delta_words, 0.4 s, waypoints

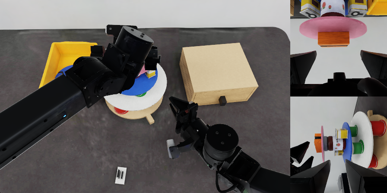R 73 535 299, -50 15 86, 8 99 -12, 26. L -53 454 411, -1 53 85, -100 -2 0, 84. Camera 734, -1 86 51, 100 1 0

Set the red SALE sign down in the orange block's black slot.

R left 89 down 22 away 2 cw 3 tipleft 1 open 8 L left 71 down 8 near 41 tipnear 10 ccw 3 tipleft 1 open 1
